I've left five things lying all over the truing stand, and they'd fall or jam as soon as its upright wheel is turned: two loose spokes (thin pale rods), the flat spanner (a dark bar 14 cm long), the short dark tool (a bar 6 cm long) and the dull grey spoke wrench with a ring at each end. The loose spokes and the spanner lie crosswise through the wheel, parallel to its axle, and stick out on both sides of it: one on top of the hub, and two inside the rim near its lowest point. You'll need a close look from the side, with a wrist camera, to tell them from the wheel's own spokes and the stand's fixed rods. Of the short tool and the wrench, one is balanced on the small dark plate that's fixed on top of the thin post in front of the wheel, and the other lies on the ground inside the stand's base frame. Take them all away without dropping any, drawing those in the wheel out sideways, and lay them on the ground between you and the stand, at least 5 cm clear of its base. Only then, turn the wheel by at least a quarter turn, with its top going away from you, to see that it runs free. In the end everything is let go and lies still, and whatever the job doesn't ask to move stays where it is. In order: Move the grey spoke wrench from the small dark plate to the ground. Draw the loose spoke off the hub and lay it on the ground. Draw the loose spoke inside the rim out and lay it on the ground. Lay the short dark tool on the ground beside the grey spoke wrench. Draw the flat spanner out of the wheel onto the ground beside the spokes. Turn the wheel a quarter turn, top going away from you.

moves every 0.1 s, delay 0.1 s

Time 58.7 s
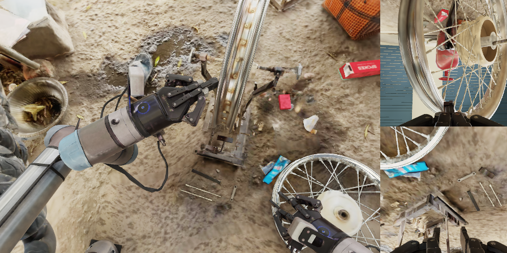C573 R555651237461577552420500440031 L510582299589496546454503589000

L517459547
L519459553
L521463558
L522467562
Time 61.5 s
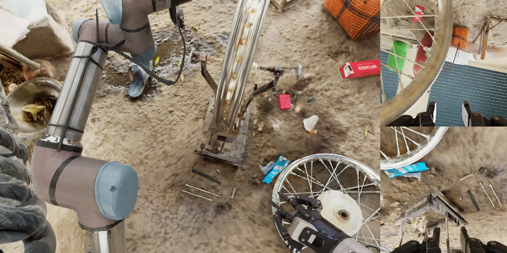C573 R555651237461577552420500440031 L522580377589510544455517588041

L499495498
L500495498
L500495498
L500495498
L500495498
L500495498
L500496498
L500497499
L500498499
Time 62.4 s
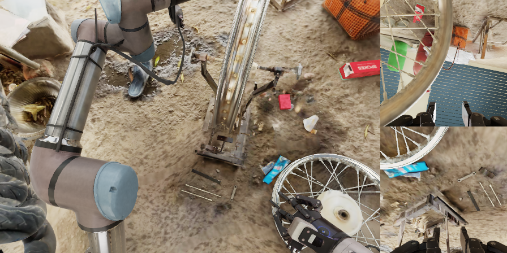C573 R555651237461577552420500440031 L522579376589510544455517588041

hold
hold
hold
hold
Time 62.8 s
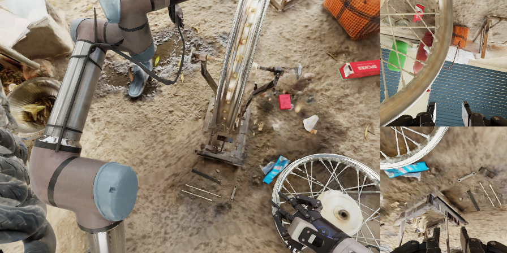C573 R555651237461577552420500440031 L522579376589510544455517588041

hold
hold
hold
hold
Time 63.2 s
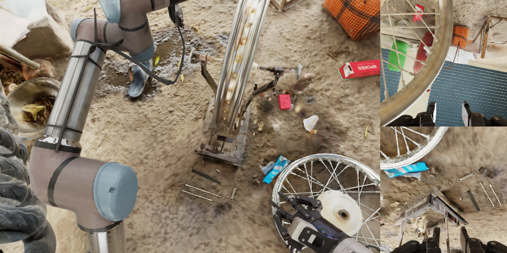C573 R555651237461577552420500440031 L522579376589510544455517588041

hold
hold
hold
hold
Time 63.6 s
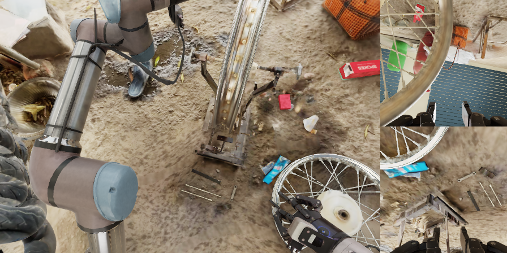C573 R555651237461577552420500440031 L522579376589510544455517588041

done
